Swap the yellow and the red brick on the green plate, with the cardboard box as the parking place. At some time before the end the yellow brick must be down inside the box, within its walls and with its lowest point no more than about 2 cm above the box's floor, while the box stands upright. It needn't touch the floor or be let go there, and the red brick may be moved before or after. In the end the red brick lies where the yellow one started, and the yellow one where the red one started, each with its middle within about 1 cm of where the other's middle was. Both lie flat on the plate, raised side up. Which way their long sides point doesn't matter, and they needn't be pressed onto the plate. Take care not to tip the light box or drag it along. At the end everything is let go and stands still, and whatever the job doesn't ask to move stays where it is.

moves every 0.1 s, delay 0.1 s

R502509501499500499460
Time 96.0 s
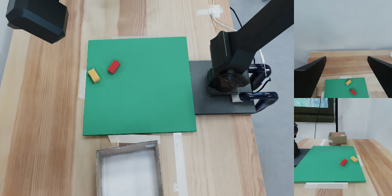C567 R454579322423564501501500600087

R503517502499501499460
R507536505492507491468
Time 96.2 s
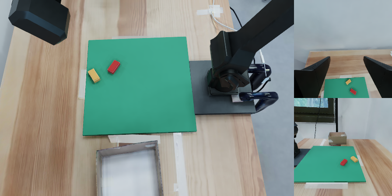C567 R454582323424565501501500600049

R510552507486513483490
R512556507482520476507
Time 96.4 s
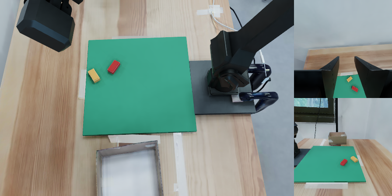C567 R456592324432573501511509599040

R511552506481523473500
R510547505482526473500
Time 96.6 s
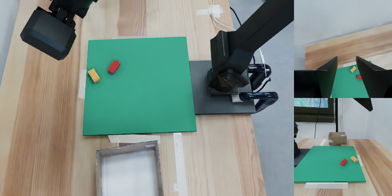C567 R458600325443582501524515596038

R510545506485527472500
R510546504489529472500
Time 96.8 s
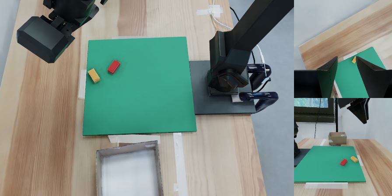C567 R461612326464593501549518585038

R510547505492530473500
R509552505495527476500
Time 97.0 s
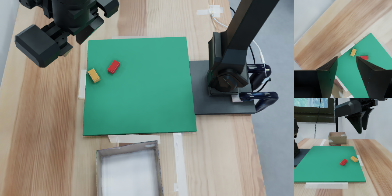C567 R464621327484599501569511571038

R509555506497523479500
R506543504498514487500
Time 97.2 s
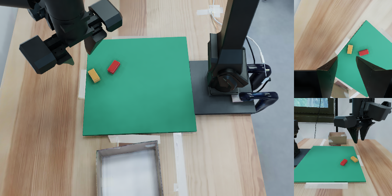C567 R465629328495600501579503562038

R504529502499506495500
R501512501
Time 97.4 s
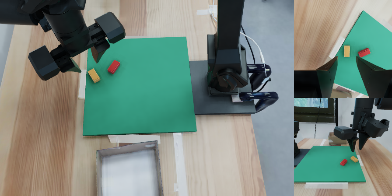C567 R467638329503600501584497554038

R500504500
hold
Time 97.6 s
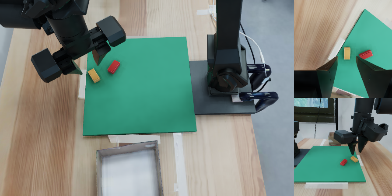C567 R467639329503600501584497554038

hold
hold
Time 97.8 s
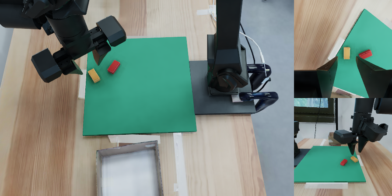C567 R467639329503600501584497554038

R501507500
R503514499
R503518499
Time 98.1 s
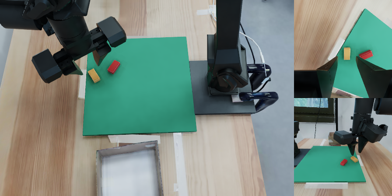C567 R467642329503600501584497554038

R501518499
R500514500
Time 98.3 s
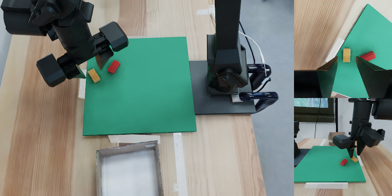C567 R468645328503600501584497555038

R500509500
R500504500500500499462
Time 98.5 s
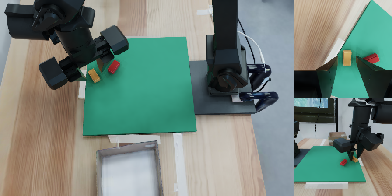C567 R468647328503600501584497555038

R501502500500499499462
R500500500500500500478
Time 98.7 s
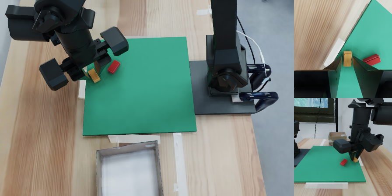C567 R468648328504600501584497555012

R501500500500500500489
R501500500500500500489
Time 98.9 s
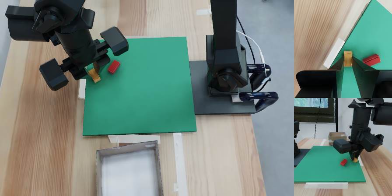C567 R468648328503600501584497555012

R500500500500500500489
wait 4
R500492499
R501485498
R506477481
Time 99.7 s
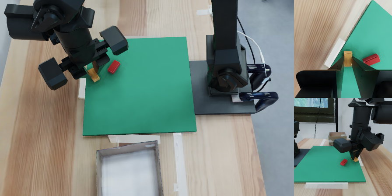C567 R468645328503600501584497555012

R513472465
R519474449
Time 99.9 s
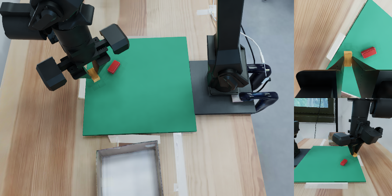C567 R470640321503600501583497555000

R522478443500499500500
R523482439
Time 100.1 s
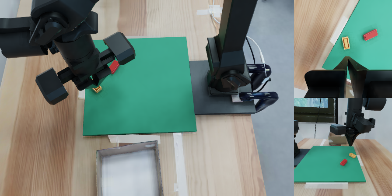C567 R474635310503600501583497556000

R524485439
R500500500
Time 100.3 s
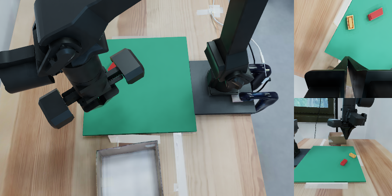C567 R478632301503600502583496556000

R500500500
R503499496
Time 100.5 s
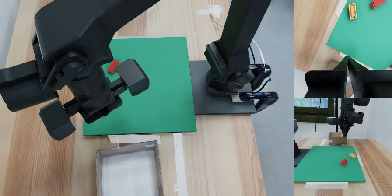C567 R477632302502600503582497557000

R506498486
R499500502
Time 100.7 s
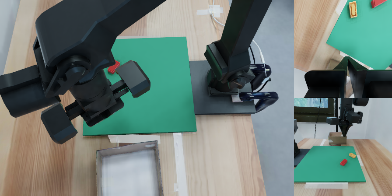C567 R479632298503600501583497555000

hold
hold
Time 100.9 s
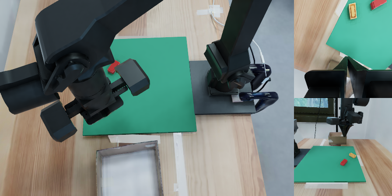C567 R479632298503600502583497556000

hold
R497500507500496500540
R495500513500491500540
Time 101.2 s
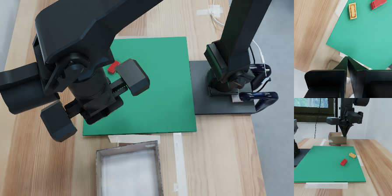C567 R479632298503600502583497556009

R491500519500478500540
R491500521500466500524
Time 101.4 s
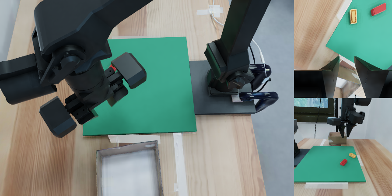C567 R477632302503600501575497566049

R492500520500461500506
R493501517500461500500
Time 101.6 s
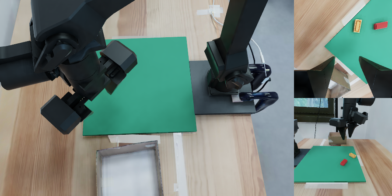C567 R476632306503600501553497585055

R493501515500462500500
R493502515500462500500
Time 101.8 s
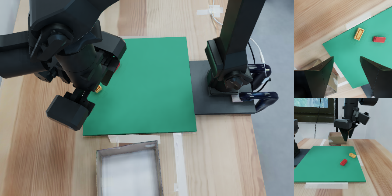C567 R474632309503600501529498596055

R493503514500462500500
R494503514500462500500
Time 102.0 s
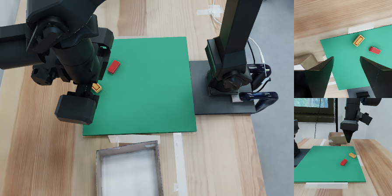C567 R473632311503600501509499600055

R494504514500462500500
R493505514500462501500
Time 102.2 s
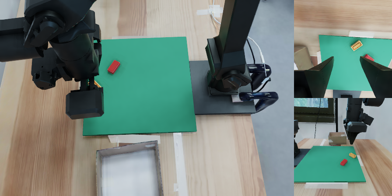C567 R472633315503600501476500597055

R493509516500462500500
R493512517500463500500
